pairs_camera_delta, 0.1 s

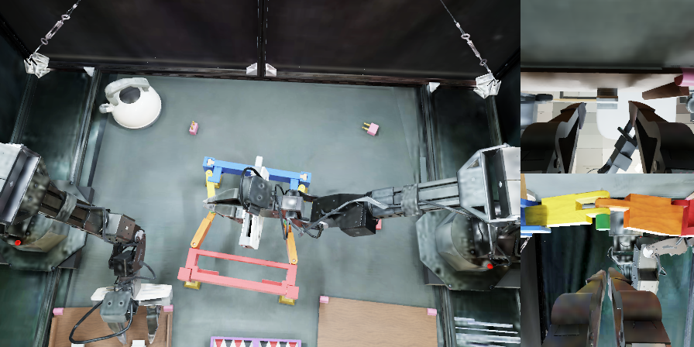R -100 60 781, -96 -6 27, -15 93 -34, 0. L -251 338 825, 1 99 17, 100 -2 4, 45. Camera 924, 1 -35 -94

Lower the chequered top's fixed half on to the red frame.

R: position x=+0 y=+0 z=+0 | L: position x=+0 y=+8 z=+0 rotation rx=+0.0 ry=+0.5 rz=+0.1 grip=+1
